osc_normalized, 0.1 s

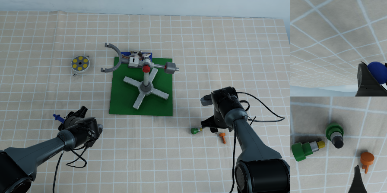R 289 -318 60, -13 -24 -96, 18 -96 22, 41. L 297 241 53, 31 56 -77, -87 49 0, 25. Camera 32 -47 927, 40 1 -92, 3 -100 0

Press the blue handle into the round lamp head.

[0.006, -0.012, -0.015, 0.060, 0.020, 0.017, 0.16, 0.001, 0.003, 0.001, -0.003, 0.005, 0.018, 1.00]
